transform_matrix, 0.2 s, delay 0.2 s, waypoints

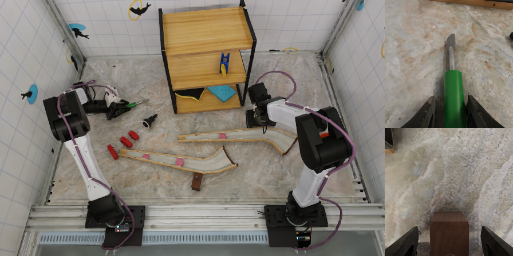R 369 -224 27, 37 -9 -92, 2 -99 11, 60. L 464 324 13, 33 -80 -50, -93 -38 -1, 30. Camera -179 5 951, 49 3 -87, 0 -100 -4
right matrix: 0.928 0.015 0.373 0.369 0.053 -0.994 -0.092 -0.224 0.369 0.105 -0.923 0.027; gripper: 0.060
left matrix: 0.181 -0.926 0.330 0.464 -0.468 -0.376 -0.800 0.324 0.865 -0.010 -0.502 0.013; gripper: 0.030

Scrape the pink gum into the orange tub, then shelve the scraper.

right matrix: 0.927 0.016 0.374 0.355 0.052 -0.995 -0.086 -0.223 0.370 0.099 -0.924 0.044
left matrix: 0.190 -0.923 0.336 0.464 -0.474 -0.386 -0.791 0.324 0.859 -0.009 -0.511 0.013; gripper: 0.006
